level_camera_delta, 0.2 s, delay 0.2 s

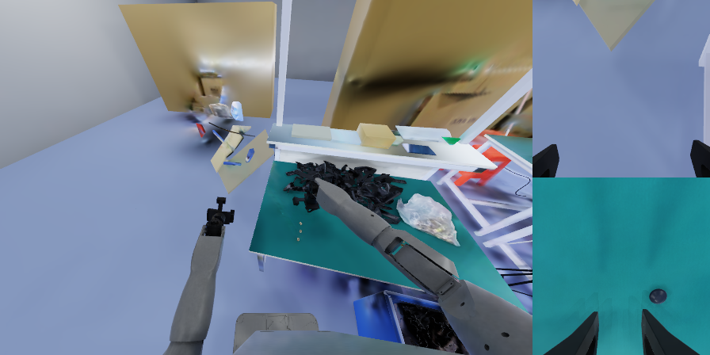R 254 784 483, 1 100 0, -2 0 100, 29. L -245 734 438, -11 62 78, 99 17 1, 89. Base. Camera 817, 0 72 69, 100 0 0

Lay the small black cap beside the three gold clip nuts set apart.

R509502518500512500505 L500500500500500500499 B500500500
